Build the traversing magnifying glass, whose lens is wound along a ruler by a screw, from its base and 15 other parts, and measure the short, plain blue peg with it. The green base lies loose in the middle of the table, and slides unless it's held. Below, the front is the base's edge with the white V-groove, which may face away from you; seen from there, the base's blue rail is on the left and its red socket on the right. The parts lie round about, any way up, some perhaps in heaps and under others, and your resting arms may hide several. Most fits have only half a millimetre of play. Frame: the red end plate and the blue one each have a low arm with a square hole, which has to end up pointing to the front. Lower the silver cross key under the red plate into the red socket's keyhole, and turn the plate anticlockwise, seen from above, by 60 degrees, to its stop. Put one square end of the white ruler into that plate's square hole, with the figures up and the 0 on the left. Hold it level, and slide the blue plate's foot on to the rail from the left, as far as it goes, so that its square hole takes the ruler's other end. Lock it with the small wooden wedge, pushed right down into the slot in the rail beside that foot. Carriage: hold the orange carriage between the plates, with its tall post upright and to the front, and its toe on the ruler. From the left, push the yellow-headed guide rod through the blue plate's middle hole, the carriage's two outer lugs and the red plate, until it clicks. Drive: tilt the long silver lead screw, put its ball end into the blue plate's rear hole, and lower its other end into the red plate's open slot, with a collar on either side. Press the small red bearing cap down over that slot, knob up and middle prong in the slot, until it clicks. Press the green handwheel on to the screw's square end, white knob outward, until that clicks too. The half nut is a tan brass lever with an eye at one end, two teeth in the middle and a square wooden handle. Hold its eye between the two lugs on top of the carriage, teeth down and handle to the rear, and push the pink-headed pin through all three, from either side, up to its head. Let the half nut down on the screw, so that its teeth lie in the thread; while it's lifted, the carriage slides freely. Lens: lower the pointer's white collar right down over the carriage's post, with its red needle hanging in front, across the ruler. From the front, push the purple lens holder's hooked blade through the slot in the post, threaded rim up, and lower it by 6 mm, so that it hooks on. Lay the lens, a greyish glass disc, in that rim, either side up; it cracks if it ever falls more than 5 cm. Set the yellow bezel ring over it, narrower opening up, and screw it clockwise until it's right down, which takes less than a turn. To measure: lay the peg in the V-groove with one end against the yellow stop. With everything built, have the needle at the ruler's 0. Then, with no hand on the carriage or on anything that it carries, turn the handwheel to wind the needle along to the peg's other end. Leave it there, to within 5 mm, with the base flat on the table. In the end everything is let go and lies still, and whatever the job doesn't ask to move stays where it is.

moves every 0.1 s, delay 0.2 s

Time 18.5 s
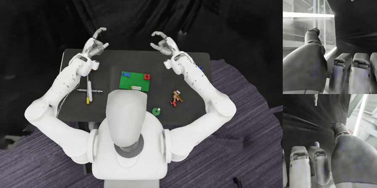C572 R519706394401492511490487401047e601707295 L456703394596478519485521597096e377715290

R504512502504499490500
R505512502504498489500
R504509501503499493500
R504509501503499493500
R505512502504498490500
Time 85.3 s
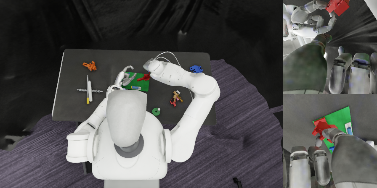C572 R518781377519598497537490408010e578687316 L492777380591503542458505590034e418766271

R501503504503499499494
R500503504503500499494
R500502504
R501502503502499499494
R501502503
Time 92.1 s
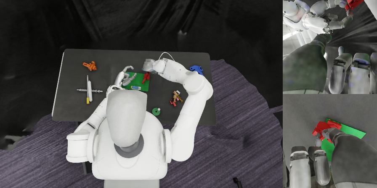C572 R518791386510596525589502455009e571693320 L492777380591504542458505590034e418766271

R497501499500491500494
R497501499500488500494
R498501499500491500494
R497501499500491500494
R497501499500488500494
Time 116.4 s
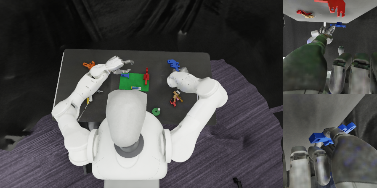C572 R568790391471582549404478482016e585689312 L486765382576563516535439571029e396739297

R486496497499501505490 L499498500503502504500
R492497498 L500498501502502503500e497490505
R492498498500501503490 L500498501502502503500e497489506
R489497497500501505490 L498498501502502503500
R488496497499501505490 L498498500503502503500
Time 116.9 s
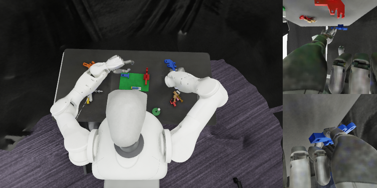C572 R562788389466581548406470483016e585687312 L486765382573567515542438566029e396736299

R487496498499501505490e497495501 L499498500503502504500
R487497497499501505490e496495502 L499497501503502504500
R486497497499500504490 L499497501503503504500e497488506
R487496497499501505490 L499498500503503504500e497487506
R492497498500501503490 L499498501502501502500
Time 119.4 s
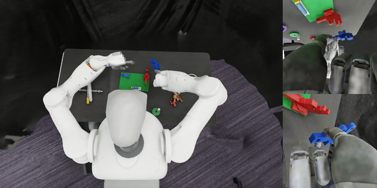C572 R531780383440563548425434493016e583684312 L484760383553582522572443540029e394717307

R487497497499501505490 L499497501503503504500
R487497497499501505490 L500497500503502504500
R487496497499501505490e494494503 L500498500503502504500e501486504
R492497498e492491503 L499499501502502502500e501486504
R491497498500500503490 L499497501502502502500
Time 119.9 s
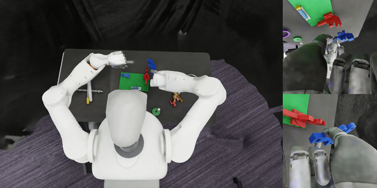C572 R524778382435558548432427496016e583684313 L483759383548585524578447534029e394713308

R488497497500500504490 L500498500502502504500
R487497497499501505490 L500498500502502504500
R487497497499501505490 L500498500503503504500
R487497497499501505490e493495503 L499498500503503504500e502486503
R487496497499501505490e492493503 L499497500503502504500e502483503
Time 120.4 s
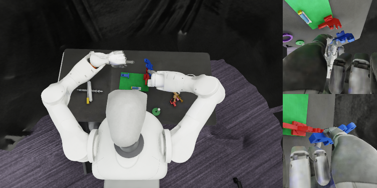C572 R518777380431554549437422497016e581683314 L482758384544586526582450529029e395709310

R486496497500500505490 L500496501503502504500
R491498498 L500498500502502502500
R492498498499501503490 L500499500502502502500
R489496497499501504490 L499498501502502504500
R487496496499501505490e494497503 L499497500503502504500e504484503
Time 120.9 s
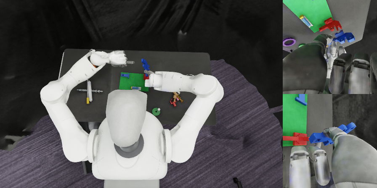C572 R512775379427548549444417499016e579683315 L482757384540587529586454523029e396703311

R487497497499501505490e493496503 L499498500503502504500e504483503
R487497497500500504490 L500497501503503504500
R486497497500501505490 L500498501503503504500
R486496497499501505490 L499498500503502504500
R491498498499500503490 L499498500502502502500e504488502
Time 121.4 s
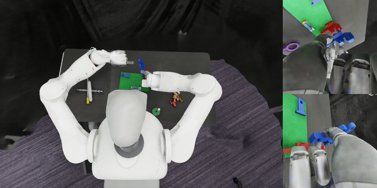C572 R505773378424542550451413501016e577683316 L481756384535588532590459517029e397698312

R491498498499500503490 L500498501502502502500e505486502
R488497497499501505490 L500497501502502504500
R487496497500501505490 L500498500503502504500
R487497496499501505490e495499503 L499498500503502504500
R487497496499501505490e494499503 L499497501503503504500e506486502
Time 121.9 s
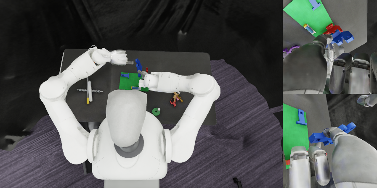C572 R499772377422537550459409503016e577685317 L481755384531589535592464511029e399693312

R487496497500500504490 L499498500503503504500e507484502
R488497497499500504490 L500497501503502503500
R491498498499501504490 L500498500502501502500
R492498498500501503490 L500498500501501502500
R491497498500500503490 L499499501501502503500e507487501
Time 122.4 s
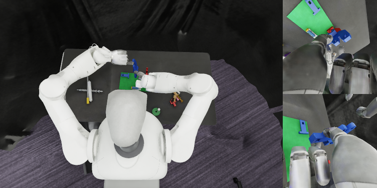C572 R493770375420531551466406505016e575685318 L480754384527589538595469506029e401688313

R491497498499500503490 L500499500502502503500e508485501
R492498498499501503490 L500498500502501502500
R493499498 L500499500502501502500
R494499499500500502490 L500499501
R494498499500500503490 L500498501501501502500e507489501
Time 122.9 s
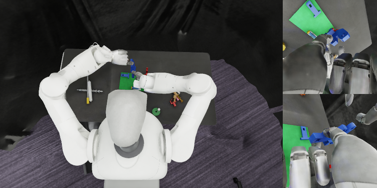C572 R489769374419527552472404506016e574687318 L480754385524589540596473503029e403684313

R495498499 Le508487501
R495499499500500501490 L500498500501501501500
R496499499500500502490 L500499500501501501500
R496499499 L500499500501501501500
R497499499500501501490 Le507491500
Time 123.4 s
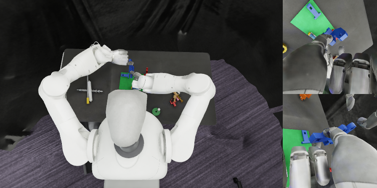C572 R486769374418524552475403506016e573688319 L480753385522588541597475501029e405681313

R497499499 L500500500501501501500e508489500
R497499499499500501490
R497499499 L500499500501501501500
R497499500500500501490
R496499500 L499499500501501502500
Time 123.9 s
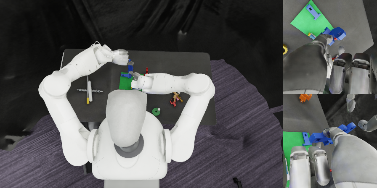C572 R484768373418523552477403507016e573689319 L480753385522588542597477499029e407678313

R496499499500500502490 Le510488500
R497499499 Le510488500
R497499500 L500499501501501502500
R497499500500501501490
hold
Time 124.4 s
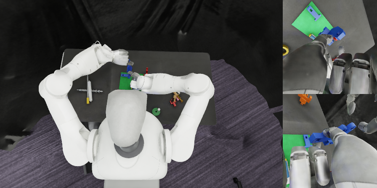C572 R483768373418521552479402507016e573689319 L480753385521588543598478498029e409675313

hold
Le506493500
Le505494500
hold
hold
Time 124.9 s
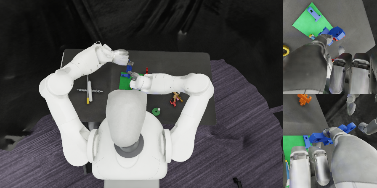C572 R482768373418521553480402507016e573690319 L480753385520588543598479497029e410674313

hold
hold
hold
hold
hold
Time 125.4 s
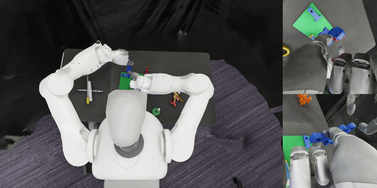C572 R482768373418521553480402507016e573690319 L479753385520588543598480497029e411674313

L501502501501500501500
L501505502
L501506501502500501500
L501505501
L501504501501500501500e509495502
L501505501e510495502
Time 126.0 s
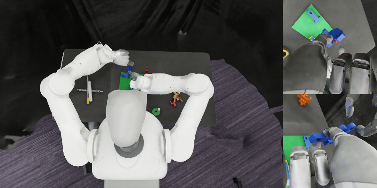C572 R482768373418521553480402507016e573690319 L480755386519587545598481497029e412674313

L502504501501500502500
L501504501
L501503501
L501503501
L501504501501500501500
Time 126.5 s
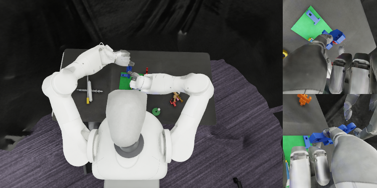C572 R482768373418521553480402507016e573690319 L481756386517587546598483497029e415673314

L501504501
L500503500
L500503501e506497501
L500503501e507498501
hold
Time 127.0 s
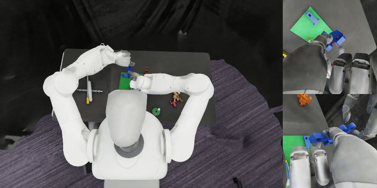C572 R482768373418521553480402507016e573690319 L481758387516587547599483497029e416673315

L500502501
L501503502
L501502501
hold
hold
